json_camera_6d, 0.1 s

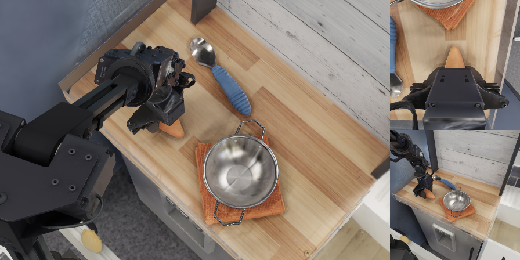R -46 -22 796, 2 30 95, -71 67 -20, 29. Camera 763, 0 -33 -94
{"arm": {"position": [-0.046, -0.022, 0.796], "rotation": [0.701, 0.676, -0.228, -0.713, 0.671, -0.201], "gripper": 0.029}}

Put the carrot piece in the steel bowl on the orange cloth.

{"arm": {"position": [-0.046, -0.025, 0.787], "rotation": [0.701, 0.676, -0.227, -0.713, 0.672, -0.200], "gripper": 0.000}}
